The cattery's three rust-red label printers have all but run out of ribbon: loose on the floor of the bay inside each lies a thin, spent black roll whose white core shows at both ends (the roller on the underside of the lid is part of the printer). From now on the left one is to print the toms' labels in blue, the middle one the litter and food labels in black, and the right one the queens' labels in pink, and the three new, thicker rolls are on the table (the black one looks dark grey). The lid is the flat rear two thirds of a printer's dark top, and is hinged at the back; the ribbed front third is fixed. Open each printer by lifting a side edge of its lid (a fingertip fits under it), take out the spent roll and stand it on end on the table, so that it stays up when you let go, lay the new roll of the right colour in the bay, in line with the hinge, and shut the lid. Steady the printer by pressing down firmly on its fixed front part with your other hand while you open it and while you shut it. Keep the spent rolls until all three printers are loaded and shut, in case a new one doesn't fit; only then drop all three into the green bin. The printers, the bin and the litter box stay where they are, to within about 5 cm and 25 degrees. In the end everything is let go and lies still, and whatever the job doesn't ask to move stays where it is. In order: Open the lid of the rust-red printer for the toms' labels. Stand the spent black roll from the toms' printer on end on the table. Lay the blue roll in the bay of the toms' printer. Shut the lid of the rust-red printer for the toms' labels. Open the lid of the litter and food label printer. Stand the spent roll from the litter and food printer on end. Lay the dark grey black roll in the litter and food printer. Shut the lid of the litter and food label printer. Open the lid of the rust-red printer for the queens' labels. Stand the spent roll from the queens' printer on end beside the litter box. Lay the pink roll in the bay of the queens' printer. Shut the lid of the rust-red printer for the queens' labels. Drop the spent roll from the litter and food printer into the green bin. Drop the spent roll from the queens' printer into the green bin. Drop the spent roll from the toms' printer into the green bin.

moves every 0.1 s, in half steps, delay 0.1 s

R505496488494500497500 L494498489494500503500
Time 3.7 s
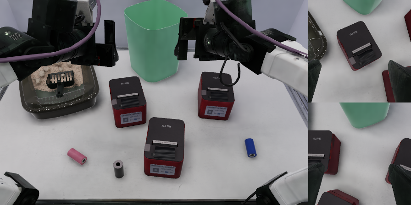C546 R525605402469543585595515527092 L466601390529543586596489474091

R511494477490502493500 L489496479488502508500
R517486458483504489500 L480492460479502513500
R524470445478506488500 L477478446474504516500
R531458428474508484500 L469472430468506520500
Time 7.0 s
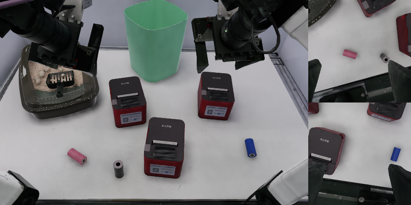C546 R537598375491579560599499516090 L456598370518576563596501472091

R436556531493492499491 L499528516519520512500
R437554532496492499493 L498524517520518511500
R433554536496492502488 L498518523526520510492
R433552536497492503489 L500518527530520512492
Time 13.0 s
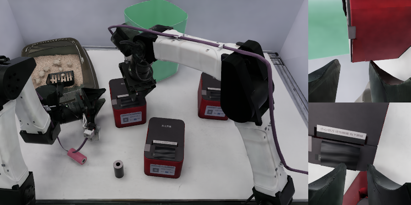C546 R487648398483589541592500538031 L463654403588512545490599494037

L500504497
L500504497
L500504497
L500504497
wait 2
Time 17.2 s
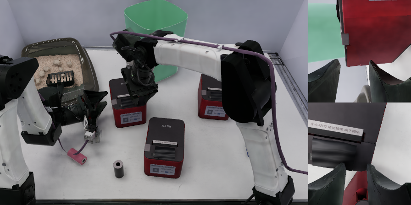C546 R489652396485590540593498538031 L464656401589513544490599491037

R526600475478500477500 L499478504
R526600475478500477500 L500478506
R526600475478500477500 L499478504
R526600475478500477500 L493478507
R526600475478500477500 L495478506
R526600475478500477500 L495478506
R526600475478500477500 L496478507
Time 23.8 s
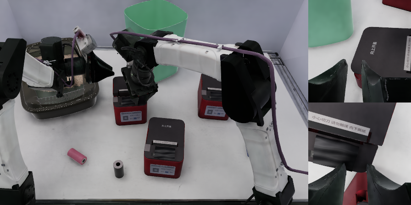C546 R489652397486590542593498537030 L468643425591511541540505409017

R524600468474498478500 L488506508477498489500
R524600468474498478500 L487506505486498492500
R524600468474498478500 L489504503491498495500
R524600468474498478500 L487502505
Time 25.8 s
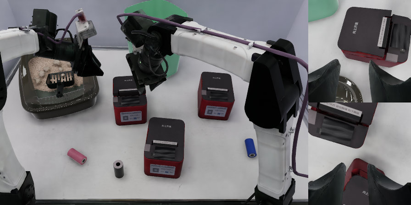C546 R493636394480586547592500540032 L461633415586541531533501406037

R536452490509488508500 L525516476483508544500
R531452493510488510500 L525540476478508550500
R517468497507488507500 L515542481480506542500
R510472498506488508505 L518548478482506543500
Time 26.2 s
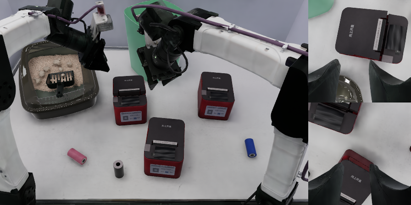C546 R502627390476583551590499544037 L468630414577559525529503404037

R503478503506490508505 L513548477485506543500
R500488503503492506500 L511538485487506537500
R496492504503494506500 L511540485490506531500
R490492507502494507500 L504538484491506527500
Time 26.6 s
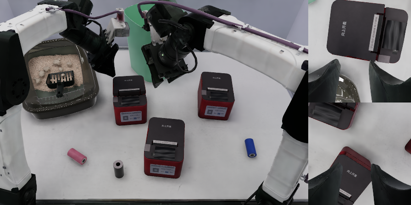C546 R504623389474581552589499546042 L471635413567572518526500403037

R489496509502494507500 L500536489494504524500
R489496509502494507500 L503530491497506521500
R489496509502496507500 L505526491498506517500
R490496507503496506500 L505524491498506517500
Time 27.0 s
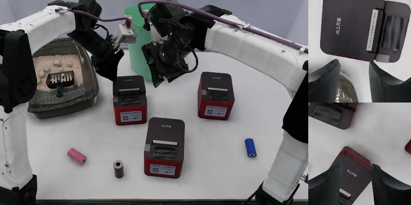C546 R504623389473581552588500547042 L472639412560578515525499403037

R490496507 L505522494498506514500
R493498504 L505520494498506514500
R497496503 L504516493498506511500
R499498501 L503512491499506510500
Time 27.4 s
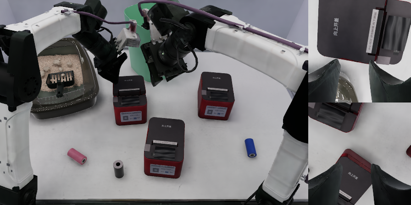C546 R503623389470580552588501548042 L473641412557581513525498403037

L501506493502504507500
L501504493502504507500
L501504493500504506500
L503504491502506504500
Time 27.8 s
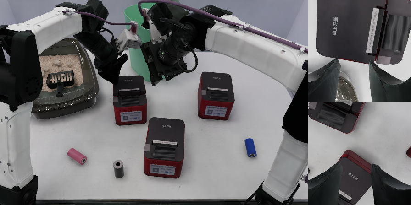C546 R503623390470580552588501548042 L473642412555582513525498403037

L504504493502504504500
L501502496
L498502496
L497502497
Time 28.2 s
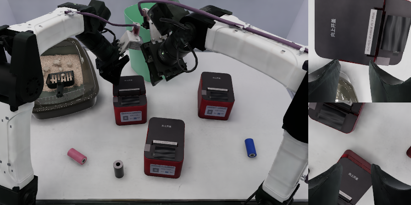C546 R503623390470580552588501548042 L474643412554583512523500403037

L497502497
L497502497
L498500496
L498500496
L497502497
hold
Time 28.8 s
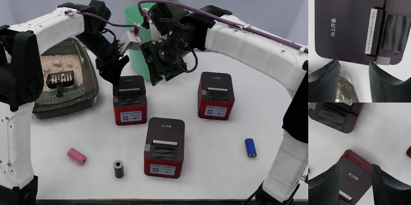C546 R503623390470580552588501548042 L473643412554583513523500403037

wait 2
L500496500
L500496500
L500496500
L500494500
L500494500
L500494500
L500494500
L486494498506504500500
L473496494510506498500
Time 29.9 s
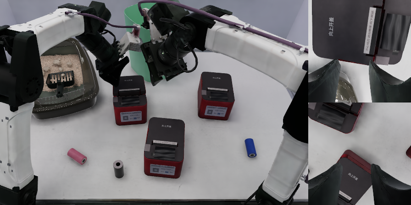C546 R503623390470580552588501548042 L473643411554584512523499403037

L453496492521512498500
L438494497530514495500
L446494508542518493500
L465494517549524491500
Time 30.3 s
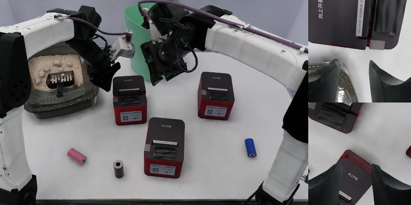C546 R503623390470580552588501548042 L465644406553584515519505402037

L494496521553528490500
L508498527556532490500
L512496531558530488500
L512494534558530488500
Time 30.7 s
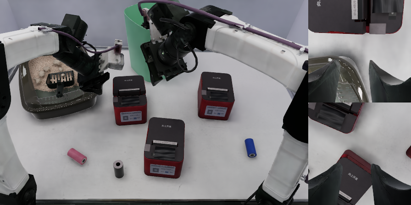C546 R503623390470580552588501548042 L461646404557579525508525404037

R489514506 L514490535559528489500
R476530511499502499500 L514488535559528489500
R458550521497504497495 L514486532558528488500
R443572532497506497495 L512484531555526488500
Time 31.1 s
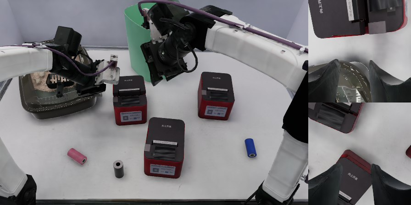C546 R503623390471580552588501548041 L462648404562570535497546411037

R439578533497504497500 L512482531548522490500
R432576538499504499495 L512482528545522490500
R432566541503506503500 L514482526545522490500
R432558543504506504500 L509484522541522491500
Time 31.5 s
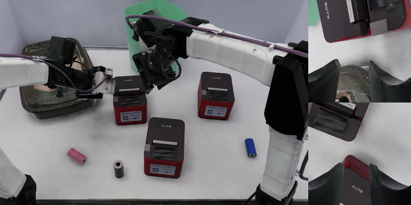C546 R497635393475583550589498546035 L462648406567561541491563423037

R438560540503506506500 L509486519545524493500
R443560537504504507500 L511484518549526491500
R456552533504504507500 L510486515555528491500
R464548527506502505500 L510486515558528491500
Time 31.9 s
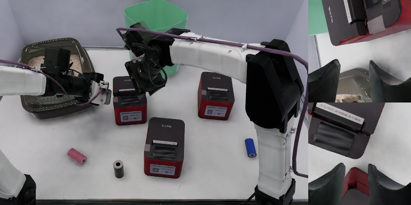C546 R491644396477584549589498545033 L462650406572553544485575435037

R472546521504502504500 L512480519562530489500
R479546513 L512482519562530489500
R485550508 L512488517559530489500
R489552503497500497500 L510492512556530492500
